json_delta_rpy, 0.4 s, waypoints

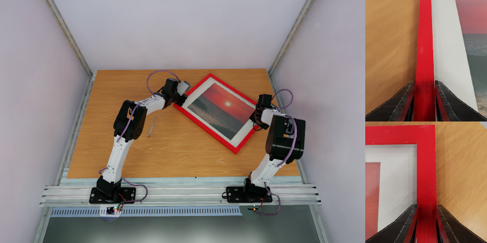R 375 -433 29, 37 -35 -86, -70 -71 -1, 20. L 546 -20 29, 57 -51 -65, -67 -74 -1, 21. Camera -174 2 948, 51 -1 -86, -1 -100 1

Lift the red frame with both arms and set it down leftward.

{"right": {"position": {"x": -3.1, "y": 5.8, "z": 43.6}, "rotation": {"roll": -0.1, "pitch": -0.9, "yaw": 0.2}, "grip": 0.00}, "left": {"position": {"x": -1.9, "y": 3.0, "z": 38.2}, "rotation": {"roll": -0.6, "pitch": -0.9, "yaw": -0.3}, "grip": 0.00}}
